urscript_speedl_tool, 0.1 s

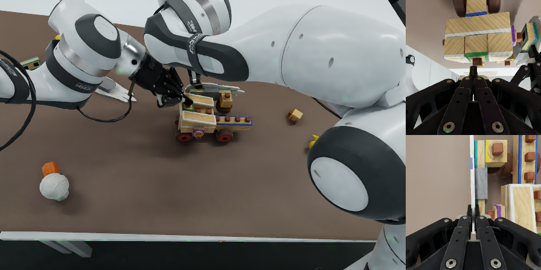R 84 595 553, 31 95 1, 7 -1 -100, 5. L 51 551 447, 80 59 -8, 10 1 100, 0. Camera 714, 14 84 53, 99 -16 0

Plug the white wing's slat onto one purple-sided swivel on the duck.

speedl(in_tool([0.000, 0.000, 0.000, 0.00, 0.00, 0.00]), a=5) # right
rq_move(254) # right
speedl(in_tool([0.000, 0.000, 0.000, 0.00, 0.00, 0.00]), a=5) # left
rq_move(255) # left
